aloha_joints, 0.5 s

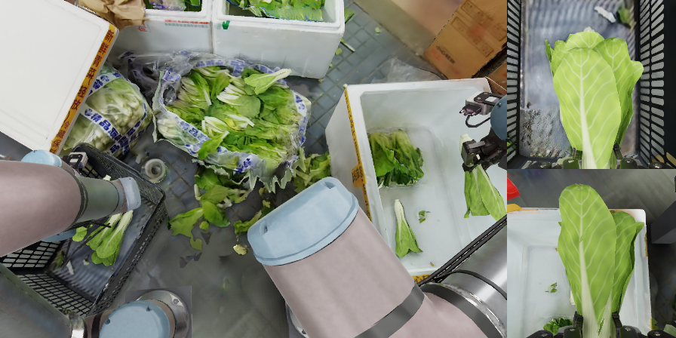R joints 29 -97 106 -93 -100 -61, 272 -518 574, -19 0 -98, -2 100 0, 27. L joints 102 -64 139 -165 -89 45, 350 412 216, 0 0 -100, 54 84 0, 28. Camera 72 3 1272, 31 -7 -95, -8 -100 5
[1.783, -1.109, 2.430, -2.888, -1.559, 0.791, 0.32, 0.498, -1.699, 1.847, -1.624, -1.745, -1.070, 0.31]

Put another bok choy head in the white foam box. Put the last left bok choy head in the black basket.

[1.837, -0.738, 2.509, -3.335, -1.558, 0.844, 0.31, 0.498, -1.699, 1.847, -1.624, -1.745, -1.070, 0.31]
